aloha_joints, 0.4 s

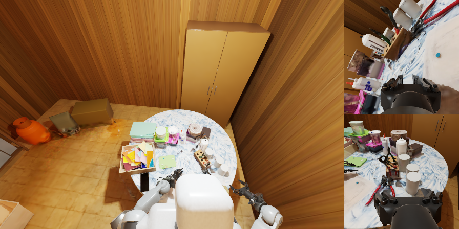R joints 83 -73 -85 117 4 -29 -78, 294 -459 199, 76 28 -59, 37 -93 3, 89. L joints 56 -63 17 -101 44 15 18, 448 -60 51, 65 -60 -47, -63 -7 -78, 28. Camera -45 54 1334, 69 -1 -72, 0 -100 1
[0.975, -1.095, 0.301, -1.756, 0.771, 0.259, 0.307, 0.32, 1.448, -1.283, -1.482, 2.042, 0.065, -0.508, -1.363, 1.00]

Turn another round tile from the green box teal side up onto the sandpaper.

[0.985, -1.130, 0.189, -1.693, 0.640, 0.255, 0.277, 0.33, 1.448, -1.283, -1.482, 2.042, 0.065, -0.508, -1.363, 1.00]
